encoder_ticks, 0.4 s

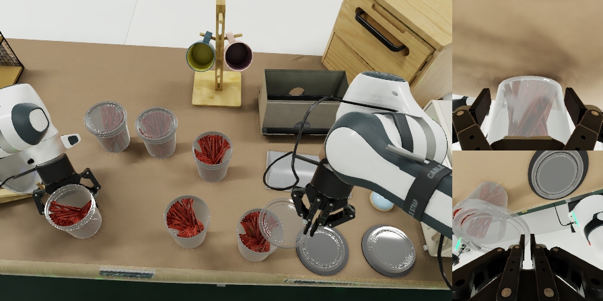R joints 31 -27 -8 -143 16 96 40, 244 -188 169, -43 16 -89, -33 -94 -1, 11. L joints -31 1 35 -140 -16 102 -17, 308 363 16, -55 -33 -76, 53 -84 -2, 88. Camera 2 6 857, 53 -1 -85, 3 -100 4
2402,1742,1954,420,2235,3140,2506,11,1691,2063,2448,455,1867,3213,1858,88

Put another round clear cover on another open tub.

2424,1800,2015,469,2317,3181,2615,0,1691,2065,2447,445,1845,3228,1873,88
